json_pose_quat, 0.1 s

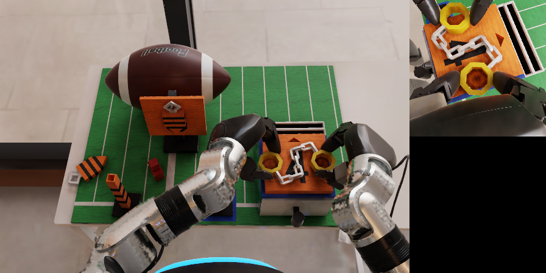R 331 -188 113, 20 52 -83, 93 -36 -1, 39, tips -14 60 129, -15 108 127, -48 44 59. L 334 -94 113, -22 -54 -81, 93 -36 -2, 39, tips 11 63 125, 12 111 132, 47 44 55. Camera 3 -6 757, 52 3 -85, -3 -100 -5
{"right": {"position": [0.331, -0.188, 0.113], "rotation": [0.165, -0.791, -0.540, -0.237], "gripper": 0.039, "thumb": [-0.014, 0.060, 0.129], "index": [-0.015, 0.108, 0.127], "middle": [-0.048, 0.044, 0.059]}, "left": {"position": [0.334, -0.094, 0.113], "rotation": [0.167, 0.784, 0.539, -0.258], "gripper": 0.039, "thumb": [0.011, 0.063, 0.125], "index": [0.012, 0.111, 0.132], "middle": [0.047, 0.044, 0.055]}}

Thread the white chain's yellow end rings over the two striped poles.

{"right": {"position": [0.331, -0.187, 0.113], "rotation": [0.165, -0.791, -0.540, -0.235], "gripper": 0.000}, "left": {"position": [0.335, -0.094, 0.116], "gripper": 0.000}}
